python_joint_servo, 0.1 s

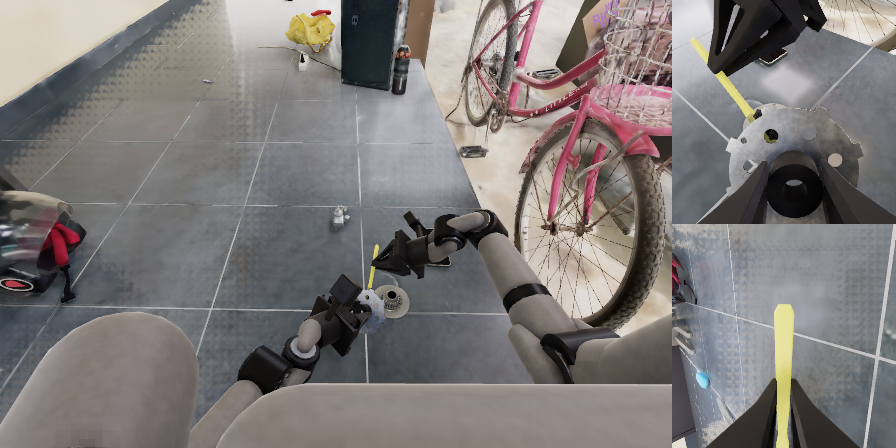R joints -9 7 -3 -77 58 72 -2, 526 -33 166, 20 75 -63, -5 -64 -77, 8. L joints 28 37 -22 -123 0 12 -21, 409 9 163, 59 -69 -42, -76 -65 1, 32. Torso joints 36. Base. Camera 63 60 768, 70 0 -72, 0 -100 0
right.servo_j([-0.161, 0.114, -0.061, -1.341, 1.017, 1.263, -0.031])
right.gripper.move(0.008)
left.servo_j([0.486, 0.642, -0.378, -2.155, -0.005, 0.214, -0.365])
left.gripper.move(0.032)
torso.move(0.036)
base.move(0.000, 0.000, 0.000)

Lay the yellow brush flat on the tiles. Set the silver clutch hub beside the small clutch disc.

right.servo_j([-0.246, 0.188, -0.157, -1.300, 0.921, 1.232, -0.208])
right.gripper.move(0.000)
left.servo_j([0.437, 0.633, -0.383, -2.155, 0.004, 0.382, -0.360])
left.gripper.move(0.021)
base.move(0.000, 0.000, 0.003)
